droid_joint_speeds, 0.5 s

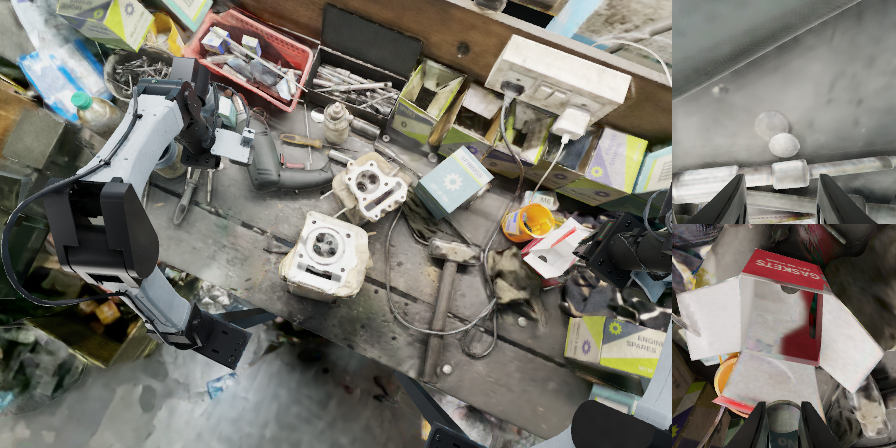R joints 1 125 126 -86 -7 104, 438 -285 165, 9 12 -99, -97 23 -6, 17. L joints 20 114 84 -61 0 92, 341 435 53, -2 0 -100, -95 -31 2, 34. Camera 184 74 844, 17 8 -98, 42 -91 0

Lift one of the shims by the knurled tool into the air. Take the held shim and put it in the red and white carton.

[0.03, 0.15, 0.15, -0.10, 0.11, 0.13, 1.00, 0.00, 0.00, 0.00, 0.01, -0.01, 0.00, 0.65]
